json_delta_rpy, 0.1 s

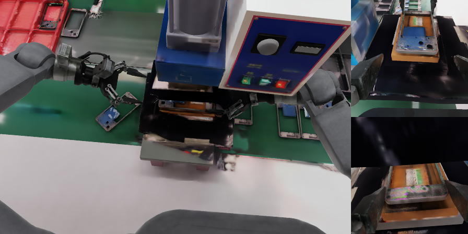R 483 -18 174, -2 93 -37, 100 2 0, 77. L 483 179 204, 3 -93 -37, -100 -4 -1, 88. Camera 91 43 878, 42 4 -91, 10 -100 0

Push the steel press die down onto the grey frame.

{"right": {"position": {"x": -0.1, "y": 0.1, "z": -0.7}, "rotation": {"roll": 0.1, "pitch": -0.1, "yaw": 0.4}, "grip": 1.00}}
